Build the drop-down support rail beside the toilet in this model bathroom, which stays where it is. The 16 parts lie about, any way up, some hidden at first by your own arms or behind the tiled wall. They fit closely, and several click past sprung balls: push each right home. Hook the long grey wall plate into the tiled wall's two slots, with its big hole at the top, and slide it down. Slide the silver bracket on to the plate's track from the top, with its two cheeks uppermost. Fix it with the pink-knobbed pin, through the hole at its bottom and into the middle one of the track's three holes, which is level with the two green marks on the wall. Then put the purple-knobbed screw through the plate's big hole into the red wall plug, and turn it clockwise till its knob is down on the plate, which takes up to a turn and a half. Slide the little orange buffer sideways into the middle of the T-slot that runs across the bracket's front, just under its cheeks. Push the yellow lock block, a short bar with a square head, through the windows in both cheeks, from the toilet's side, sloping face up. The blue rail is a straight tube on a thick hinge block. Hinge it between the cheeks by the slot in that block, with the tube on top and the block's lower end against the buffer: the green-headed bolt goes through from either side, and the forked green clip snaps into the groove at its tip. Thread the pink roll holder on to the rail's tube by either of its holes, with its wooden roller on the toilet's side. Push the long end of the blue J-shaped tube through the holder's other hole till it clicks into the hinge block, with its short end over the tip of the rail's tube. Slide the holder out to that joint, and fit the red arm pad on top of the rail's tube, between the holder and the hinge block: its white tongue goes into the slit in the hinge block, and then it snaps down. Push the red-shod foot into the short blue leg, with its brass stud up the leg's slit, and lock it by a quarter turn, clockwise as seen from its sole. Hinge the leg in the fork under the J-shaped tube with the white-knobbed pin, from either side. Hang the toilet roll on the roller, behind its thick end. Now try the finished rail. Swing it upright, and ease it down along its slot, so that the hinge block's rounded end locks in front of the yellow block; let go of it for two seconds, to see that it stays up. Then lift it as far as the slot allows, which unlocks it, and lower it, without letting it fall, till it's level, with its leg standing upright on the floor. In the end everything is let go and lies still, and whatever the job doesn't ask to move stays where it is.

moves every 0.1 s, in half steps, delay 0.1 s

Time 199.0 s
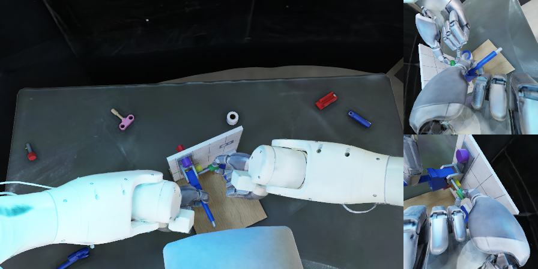C571 R511721304413541527474414544014e607638270 L503720284586550507455583469009e422620253

R487502493498502502490
R487502493
R492502497e490488505
Re492486503
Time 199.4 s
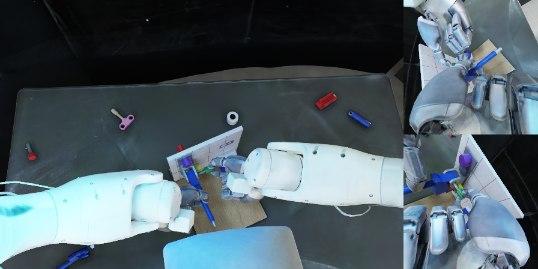C571 R508721303413540528476414545014e606639270 L503720284587550507455583469009e422620253

hold
hold
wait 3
R498500500500500502490
R496500498
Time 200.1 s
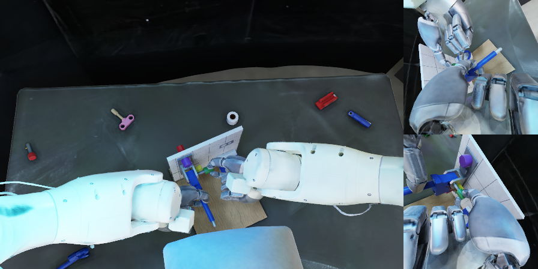C571 R508721303413540528476414545014e605638271 L503720284587550507455583469009e422620253

R494500497
R492500495
R492500495e486484505
R492498495e483480507
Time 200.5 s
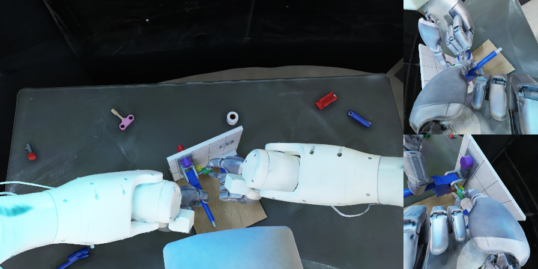C571 R507721302412539528476414545014e604638271 L503720284587550507455583469009e422620253

R494498497
R496500498
hold
hold
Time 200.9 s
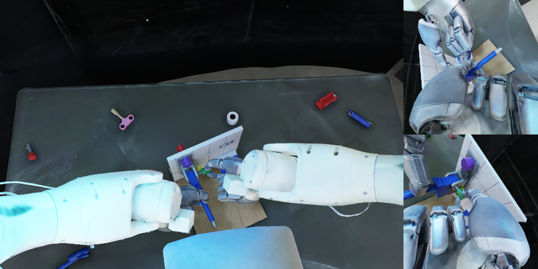C571 R506721302413539528476414545014e602635272 L503720284587550507455583469009e422620253

hold
R494498497
R488498495
R489500493498500500490
R489500493
R490500495e484488505
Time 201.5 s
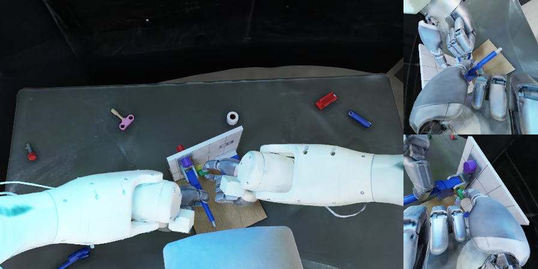C571 R504721301413540528476414546014e601635272 L503720284587550507455583469009e422620253

R492500495e484484505
R496500498
hold
hold
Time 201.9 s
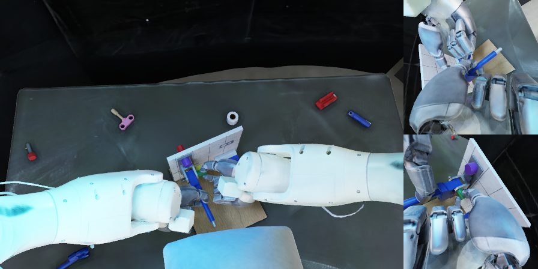C571 R503721301413540528476415546014e599634273 L503720284586550507455583469009e422620253

hold
R498500498498500500519
R498500498498500500519
R498500498500500500515
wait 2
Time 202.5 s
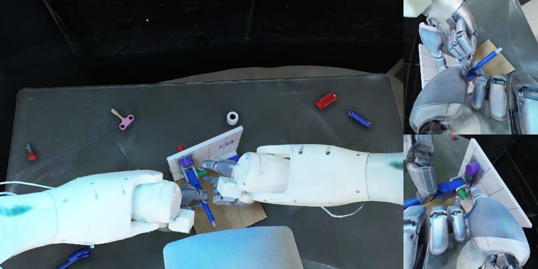C571 R503721300413540528476415547029e599634273 L503720284586550507455583469009e422620253

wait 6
L500502500504502500493
L500504498508502503493
L500506498508500505493
L500506498508502505493
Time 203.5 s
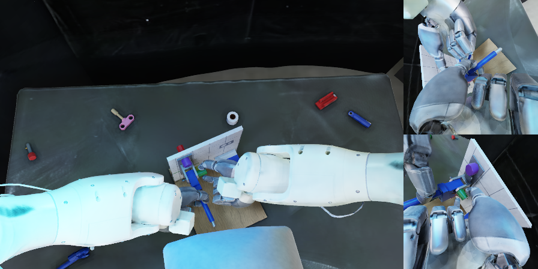C571 R503721300413540528476415546029e599634273 L503721284586551508453584472009e422620254

L500506498506502503493
L500504498506502501493
Le510490503
Le510490503
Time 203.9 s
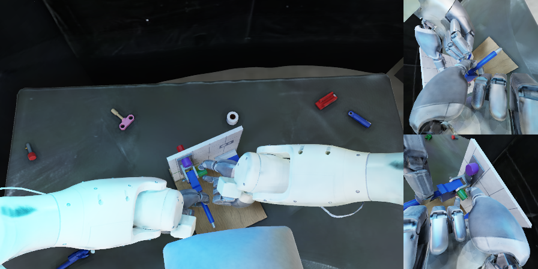C571 R503721300413540528476415546029e599634273 L503721283585551509452584476009e423620254

hold
hold
hold
hold
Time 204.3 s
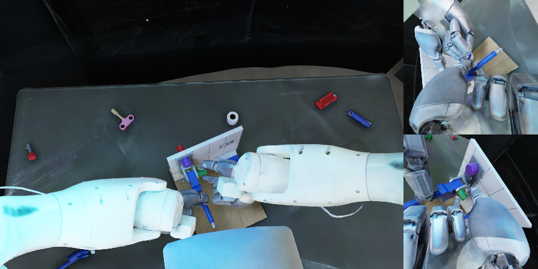C571 R503721300413540528476415546029e599634273 L503721283585551509452584476009e423619254

L500500500500500500519
L500500500500500500519
L500500500500500500513
hold
hold
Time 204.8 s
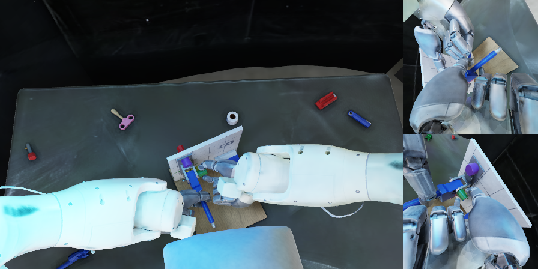C571 R503721300413540528476415546029e599634273 L503721283585552509452584476023e423619254

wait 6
R508496497 L492496499
R516492495 L484490499
R529486492 L472482496
R539482487 L462476495
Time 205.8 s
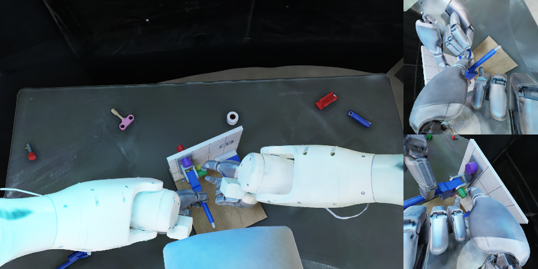C571 R506720299413540528476415546029e601633271 L501720283585552509452584476023e422618252

R531472491502500502500 L470468501
R521464494503498506500 L481460506504502498500
R504430500518492522500 L494430522521512490500e484462450
R489396507531490535500e552482456 L503402534534520481500e476464436
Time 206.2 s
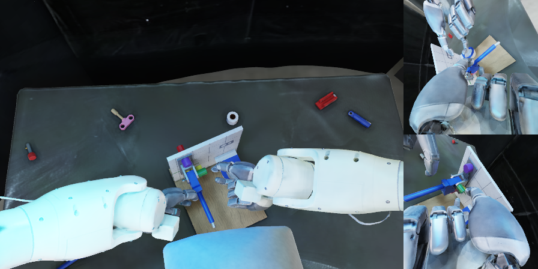C571 R511712297410535528479412543029e609629266 L496712284586549509453586480023e417613243

R488384517541490538500 L504394547546524482500
R492384523549490536500 L501400552554526483500
R506388527553494533500 L493408556559524487500
R515388529556496531500 L483412557561520493500
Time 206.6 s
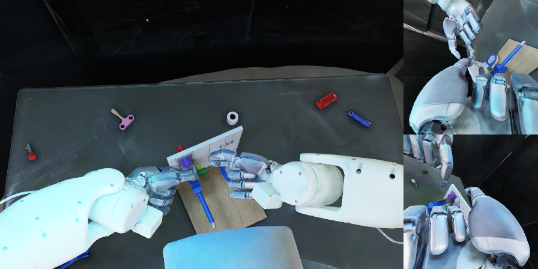C571 R509688301403500526503401510029e620627257 L496690294593535507465591521023e411609231

R528392529556498525500 L473418556560516497500e452546456
R538398525558502521500e542522454 L465424555562514501500e446562457
R544406520561504515500e540526451 L451436554562508505505
R551412517561504509500 L443440551563506510505
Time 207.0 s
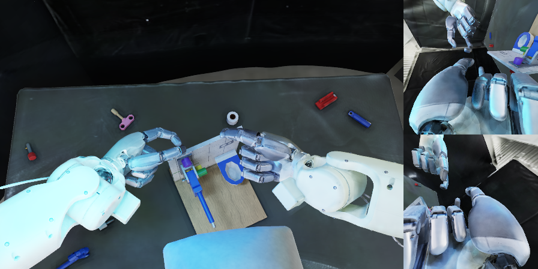C571 R515665307405473519520408467029e629630247 L490673306595531511470571564024e402617222

R555420511562504503500 L432452544561506515500e465556459
R556430505562504499500 L424460542558504521500e463572459
R554442499563504493500 L414478539556500527500
R553452497561504487500 L411494532553500533500
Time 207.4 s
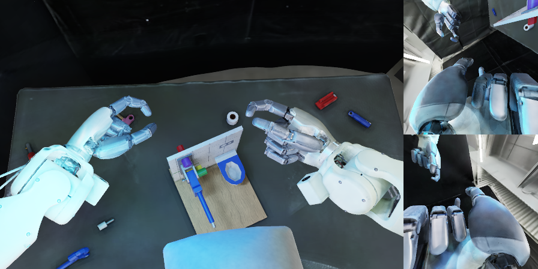C571 R527649308406466506520434427029e635634236 L475663315590537522466530589027e396628213

R551464492560502481500 L406516524549502540500
R547476490558502477500 L402534518542504546500
R543492490555500473500 L401558509532506549500
R541504492553498467500 L402576501526506550500
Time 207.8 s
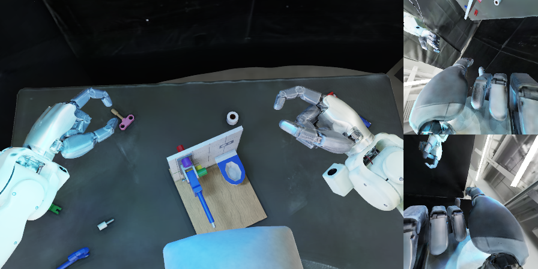C571 R537642306402482494511471405029e639638227 L454669319576555535467486593027e392645205

R540520498549498462500 L410588492518510550505
R540534500546496458500 L417594485510512549505e502518482
R547550508540496453500 L422598479502512544500e501496490
R553562517536498451500 L428608472496514542500
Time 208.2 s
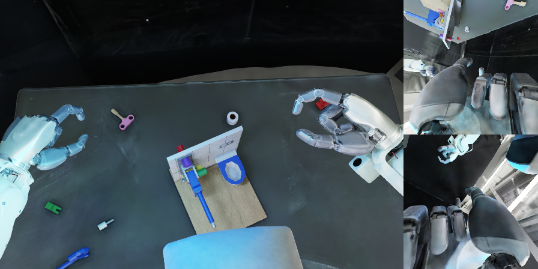C571 R546648306402516490510504401029e641642222 L435687317554575537485465592031e393654200

R562576524531498448500 L433602466495516540500
R570588530525500448500 L435602460491518537500
R561586531514502457500 L438600456489518535500
R552582529507502468500 L440600453487520535500
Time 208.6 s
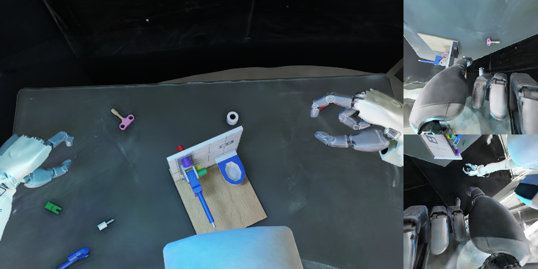C571 R559665311415552497516520403029e641643220 L421710309534590527507469595031e393653200

R528560519504502482500 L440600447485520531500
R509540509501502492500 L443598445483522529500
R502520504 L443596441482522526500
R500506500 L443594439482524526500
